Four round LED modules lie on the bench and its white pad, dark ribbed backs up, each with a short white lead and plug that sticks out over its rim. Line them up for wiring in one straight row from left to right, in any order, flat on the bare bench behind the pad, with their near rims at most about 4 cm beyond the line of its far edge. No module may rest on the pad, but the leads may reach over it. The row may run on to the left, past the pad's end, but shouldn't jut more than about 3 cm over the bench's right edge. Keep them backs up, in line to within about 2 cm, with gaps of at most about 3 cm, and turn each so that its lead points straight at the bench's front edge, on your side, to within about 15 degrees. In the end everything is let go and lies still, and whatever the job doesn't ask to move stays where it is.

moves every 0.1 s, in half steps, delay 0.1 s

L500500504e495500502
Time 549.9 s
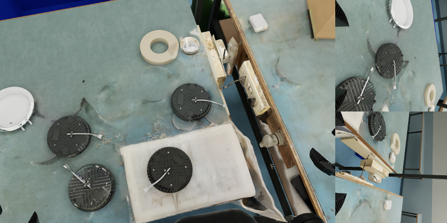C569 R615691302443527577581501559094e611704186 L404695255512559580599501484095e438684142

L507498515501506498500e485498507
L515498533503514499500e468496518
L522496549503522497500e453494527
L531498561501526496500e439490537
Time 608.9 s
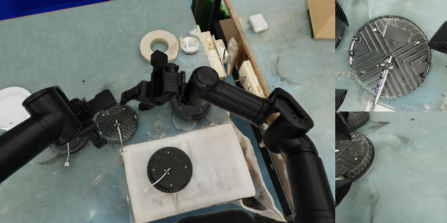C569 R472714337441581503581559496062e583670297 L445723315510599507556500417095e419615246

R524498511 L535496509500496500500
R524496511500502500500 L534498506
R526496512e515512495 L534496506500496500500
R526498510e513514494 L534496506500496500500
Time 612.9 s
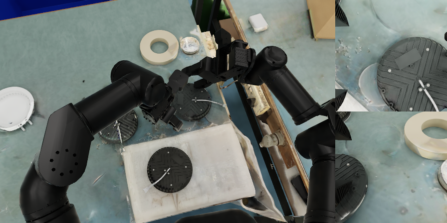C569 R523714359442581508581558490062e606672293 L503723325507599510582500442095e453626270

R519500511e501508496 L533500504503496497500
R518500509e499508497 L528500504e502520507
R515504506 L525500501501498498500e500526506
R511504504 L528500500500496496500
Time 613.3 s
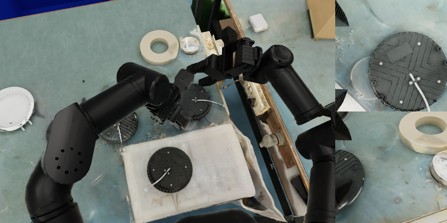C569 R527713361441581508580559488062e607672292 L508723326507599512583501444095e454628271

R512504507 L523500502
R512502507500502500500 L523500502503498497500
R511500506 L521500501e499518504
R509500505 L520500499e498522506
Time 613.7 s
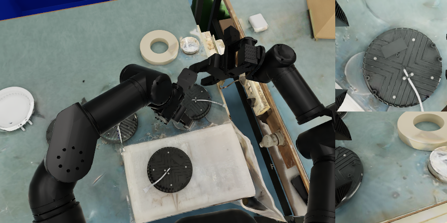C569 R529714362442581509580559488062e607671292 L511723327508599514584501446095e454630272

R507502505 L517500500
R507500505 L517498500501498498500
R505500504 L517500500
R505502504500502500500 L515500499e499518504
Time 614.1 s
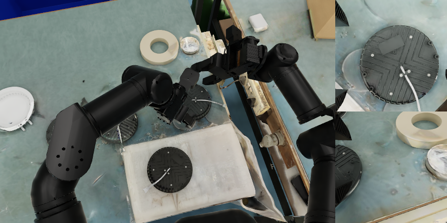C569 R530714363442581509580559488062e607671292 L513723327508599514585501447095e454632272

R507502505 L513500499501498498500e497522503
R507502503 L516500497
R506502502e496510499 L515500499
R503502503e494512498 L513500500
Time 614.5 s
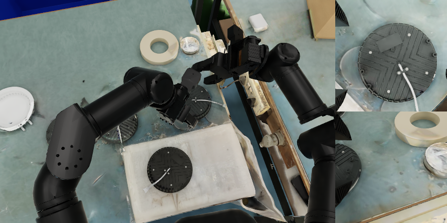C569 R532713364442581510580559488062e607671292 L514723327508599515585501448095e454635273

R501504503 L515498501
R504504501 L515498501501500496500e495518502
R506504502 L515498499e491522501
R506502502 L514502497501498496500
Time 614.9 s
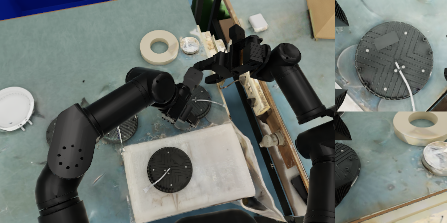C569 R533714364442581509580559487062e607672292 L515723328509598516585500448095e455636273

R505502504500502500500 L513500499
R503500503 L511500498
L509498499
L509498499
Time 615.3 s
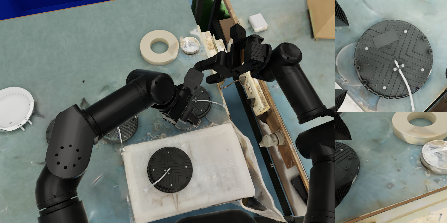C569 R533714364442581510580559487062e607672292 L516723328509598516586501449095e454637273

L509498499
L509498499
L505500498
hold
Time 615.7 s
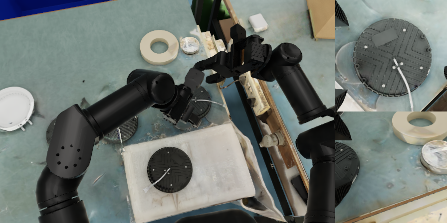C569 R533714364442581510580559487062e607672292 L517723328510598517586500449095e454637273

hold
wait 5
R496512505500498500500 L502510501501494498500
R495522509500494500500 L505520504503490499500
R492526510500492500500 L506528502503490499500
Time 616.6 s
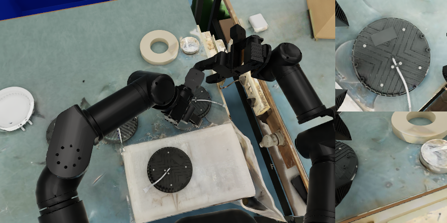C569 R533716365442581509580559489062e605671293 L518724328510598518588500452095e454639273

R495526507 L503530499
R499526504 L497530497
R500526500 L496528499e499530502
R499524497 L496526499e499532502
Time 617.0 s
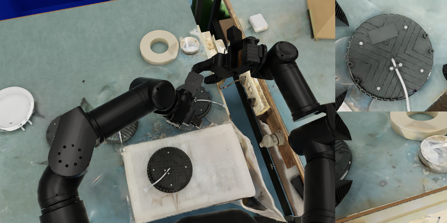C569 R532721367441580508580559490062e601671294 L518730328509598519589500454095e453642274

R499520497 L501520498
R494516493 L500514504
R492512488 L504510508
R492508488 L504506506
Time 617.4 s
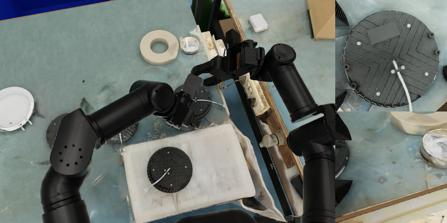C569 R531724365441581508580559490062e601672294 L519733329510598519589500454095e453646274

R496504492 L504504506
R496500494 L502502507e510514502
R495500492 L504500508e512516502
R495500492 L508498507
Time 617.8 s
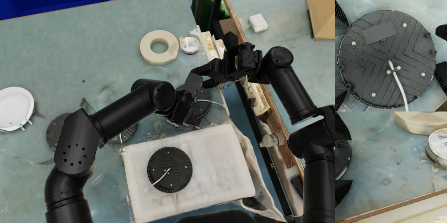C569 R531725364442581508580559490062e602674293 L519733330510598518589500454095e455647274

R493500489 L507496509
R492500488 L507496511
R489500485 L508494514
R485500484 L507494515
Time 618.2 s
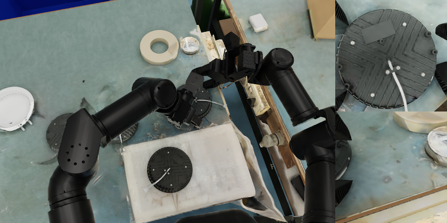C569 R532725364443581510581558489062e604674292 L520733330509598517588500453095e457648275

R485500484 L505494515
R482488485497494501500 L505482515
R482476485497494503500 L505470515e504498501
R480478486499494504500 L503474516e502502501
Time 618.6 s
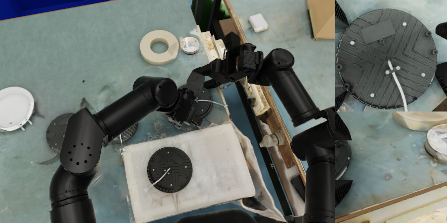C569 R532723364444582509581557488062e605674292 L520732330509598517588500453095e457648275

R482490487499494504500 L505484515
R480496486499494504500 L505488515
R480496486499496504500 L503490514
R480498484499496504500 L503490514
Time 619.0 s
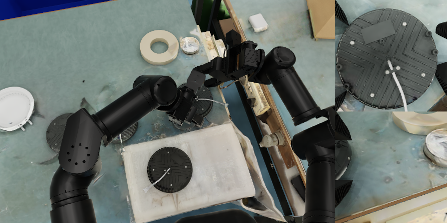C569 R532722364444582509581557488062e605674292 L520731330509598517588500453095e457648275

R480498484499494504500 L503490514
R480496484499494504500 L503490514
R480496484499494504500 L503490514
R480498484499494504500 L503490514
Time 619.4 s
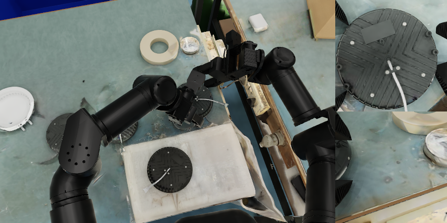C569 R532722364444582510581557488062e606675291 L520731330509598516588500453095e458648275

R480498484499494504500 L503490514
R480496484499494504500 L503490514
R480496484499494504500 L503490514
R480498484499494504500 L503490514
R480498486499494504500 L503490514
R480496486499494504500 L503490514
R480492480499500504500 L492486514500506500500
R479486475499506504500 L482482513499518502500
R479488471500504504500 L478480513499524502500
R478494468500502504500 L478484513499524502500
R478498466499502504500 L481488512499526502500
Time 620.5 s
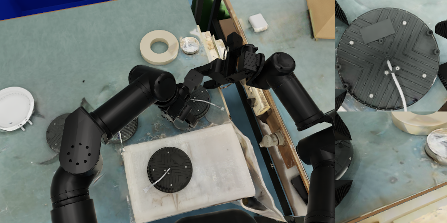C569 R531721362444582514580557482062e610677288 L514730330509599512579500439095e459645275

R479496464499502504500 L483488511499526502500
R477496464499502504500 L483488511500528500500
R478496462499502504500 L483490511502530501500e493460495
R474496460499500504500 L482492508502532501500e488456493
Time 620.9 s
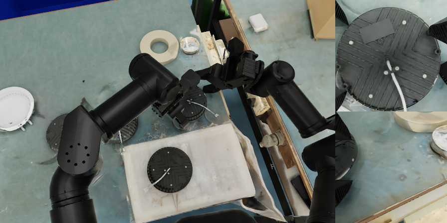C569 R531721358445582517579557478062e615680284 L508730331510599507566499425095e458642274

R472494460499500504500 L479490511502534501500
R471492459500502504500 L481492510503532499500
R471492459500502504500 L484494509503534499500
R471492457499500504500 L486494508501534498500
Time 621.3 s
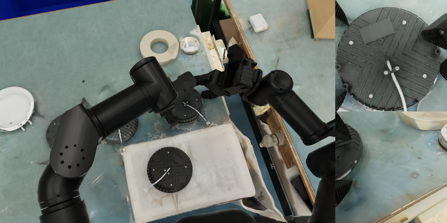C569 R529721352446582519578557474062e618683281 L502729333510599505547500412095e454636273

R469492458499500504500 L488494508501534498500
R467492462500500504500 L488494508503532499500
R467492462500500504500 L492496505501530498500
R475492471 L501496503501522496500e484506496
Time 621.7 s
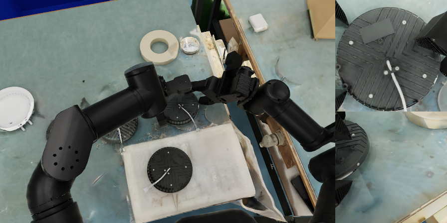C569 R526721347447582521577557471063e620685278 L497729335510599503528500404095e450633272

R474492473500498504500 L503496503501520496500e484510498
R475492476 L506496502500522496500
R474492473499498502500 L506496502499522497500
R476498478500500504500 L506502500499518497500
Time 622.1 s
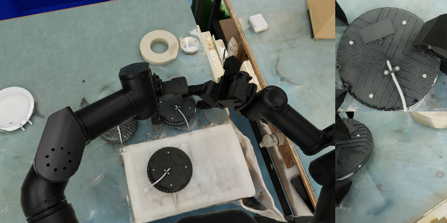C569 R524721344447582522577557470063e620687277 L494729336511599502515500401095e447634271

R477502483 L507506498499514497500
R477504483 L507508498499512497500
R478500483 L507508498499512497500e489518500
R480498486 L510506495499508497500e489520500
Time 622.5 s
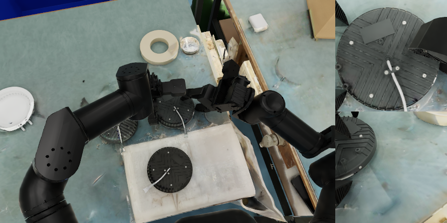C569 R523722342447582522576558469063e620688276 L492731337510599501507501400095e447635271

R484498492 L515504495
R485496494 L514500497
R488500493 L512502496
R489502494 L512504496
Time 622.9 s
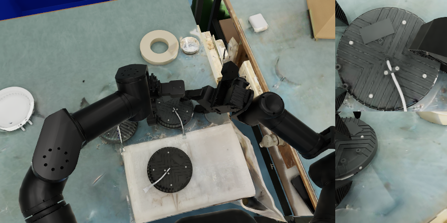C569 R523723341447582522576558470063e620688275 L492732336511599501507500400095e445637271

R491502495 L510504497
R493502495 L510502497
R493502495 L508502496e492514499
R498502495 L505502498e490516498
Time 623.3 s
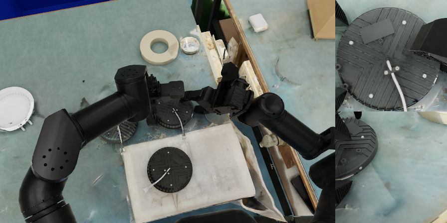C569 R522724341446581522575558470063e621688275 L492733336511599501506500400095e445638271

R500502496 L506502496
R501502496 L501502496
R501502496 L501502496
R506498496 L495498496
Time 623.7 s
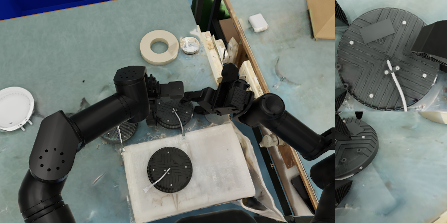C569 R523724340445581522575559471062e622688274 L492733336512599501506500400095e443639270

R512492496 L489494496
R510492497 L490494498
R503496499 L495496502
hold
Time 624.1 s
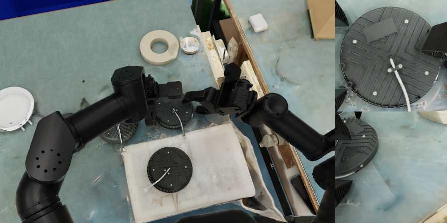C569 R524723340445581522575559471062e622687274 L491732336513599500505500400095e442639270

hold
L496498500
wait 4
R499502508498498499500 L500502494500488500500
R497502518498494499500 L501502485500476500500
R497502520 L506500483500476500500
R497502518500496500500 L510502485500478500500
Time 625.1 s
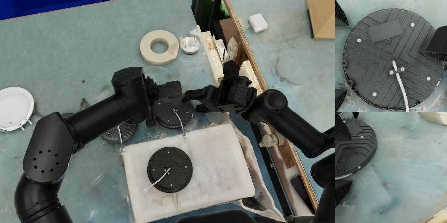C569 R524723343445581520576559472062e621687276 L491732334511599502518500402095e442639270

R496504516500494500500 L509502486501478498500
R497502514 L509502488499486497500
R492504505 L510504495
R487506500 L512506502
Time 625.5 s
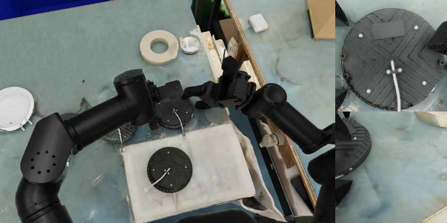C569 R523724345444581518577558474062e619686278 L492733332512599503528500404095e442640270

R490504498 L512504502
R491500501 L512500502
R489498500 L512500502
R489498500 L514500503e505512504
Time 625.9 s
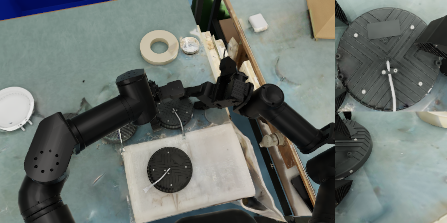C569 R522724345445581518577558474062e618687278 L493733332511599503529500404095e443641270

R488498498 L516498502
R484498496 L518498503
R483498494 L520496503
R484486492 L520484503
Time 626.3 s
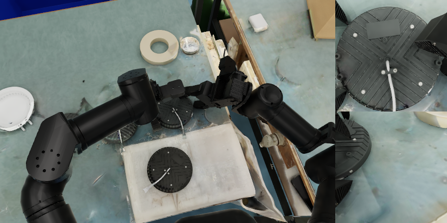C569 R522724346446582519577558473062e617687279 L493733333510599503530500405095e443642271

R484474492 L519472501
R484476492 L518476503
R484484492500496504500 L518486503
R483492489500496504500 L517492500
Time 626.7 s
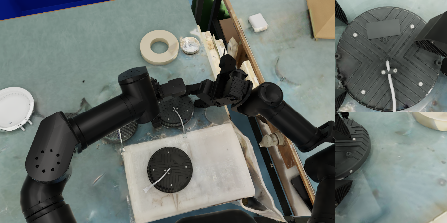C569 R522722346446582519578557473062e617686279 L493731333510599503530500405095e443641270

R485492490 L517492500
R485492490 L519492501
R485492490 L519494501
R485492490 L519494501
R484492492 L519492501
R484492492 L519492501
R485492490 L519494501
R485492490 L519492501
R484492492 L519492501
R484492492 L519494501
R485492490 L519492501
R475486486 L508488501501506496500
R465482480500496504500 L498484499501510496500
R458484476500494504500 L490486498501512496500
R456490475500494504500 L489492496501514498500
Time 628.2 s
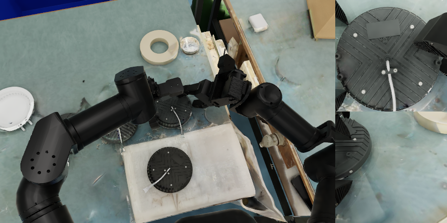C569 R519721344446582519578557473062e616687280 L490729333511599503526500403095e441639269

R456492475500496504500 L491496496501512498500
R460492476 L493496495501512496500
R462492477500494504500 L495496496500512496500
R465494480500494504500 L498496495499510497500
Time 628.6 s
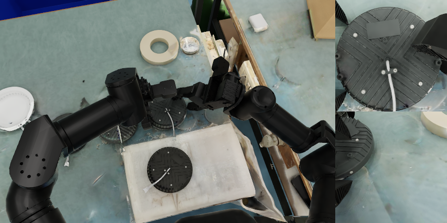C569 R514721341446582518578557474063e614688280 L485729332511599502520500402095e437638267

R470498482 L503500497501508498500
R472500483e496496505 L505504498501508496500
R474502484e498494506 L506506496500508496500
R476500485 L506506496499508497500
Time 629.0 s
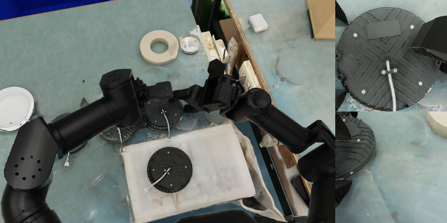C569 R512722340446582518578557474063e613688280 L482730332511599502517500401095e435638266

R481500489 L510506497499506497500
R484500492 L512506496
R486500492 L512506496
R490502492 L511508498
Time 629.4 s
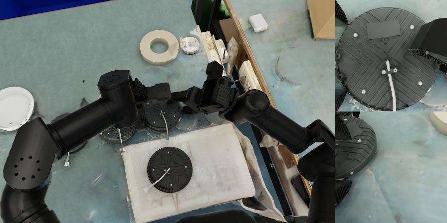C569 R511723339446582518578557475063e613688280 L481731332511599501515500401095e434638266

R491502495 L511508498
R491502495 L511506498
R493500495 L507504498
R497500497 L505502498
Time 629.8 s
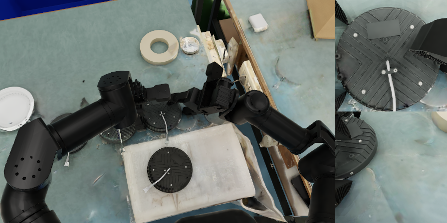C569 R511724339445581518578558475063e613688280 L481733332511599501515500401095e434639266

R499500497 L503502497
R501502496 L503504497
L501504498
R507496498 L497498497
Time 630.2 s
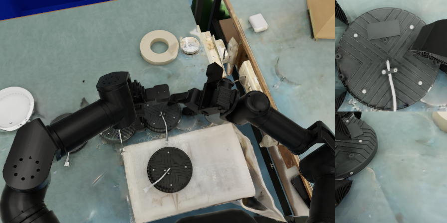C569 R511724338444581518577559476062e614688280 L481733332512599501514500401095e433639266

R511490500 L493494497
R510492502 L494494498
R503498499
hold
